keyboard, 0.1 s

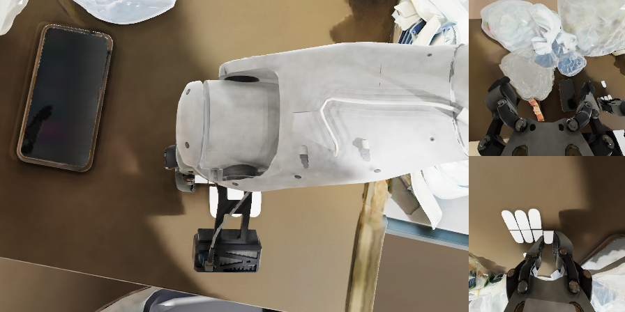R 119 865 149, 0 100 0, -100 0 -1, 16. L -137 630 294, 20 59 78, 97 -1 -24, 120. Camera 880, 18 97 19, 98 -18 0

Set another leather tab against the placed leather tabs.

R> x2
